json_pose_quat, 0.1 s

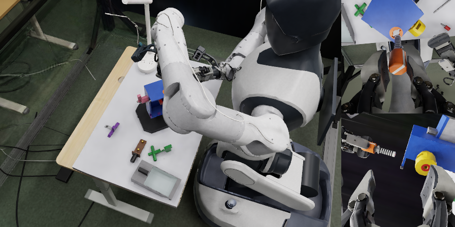R 331 -37 270, 74 65 19, 29 -4 -96, 69. L 386 63 367, 4 -1 -100, -6 -100 1, 25. Camera 110 743 1244, 19 -51 -84, -94 -35 0
{"right": {"position": [0.331, -0.037, 0.270], "rotation": [0.664, -0.605, 0.195, -0.394], "gripper": 0.069}, "left": {"position": [0.386, 0.063, 0.367], "rotation": [0.005, 0.999, -0.032, 0.022], "gripper": 0.025}}

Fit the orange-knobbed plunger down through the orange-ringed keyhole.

{"right": {"gripper": 0.070}, "left": {"position": [0.385, 0.066, 0.361], "rotation": [0.005, 1.000, -0.011, 0.009], "gripper": 0.000}}
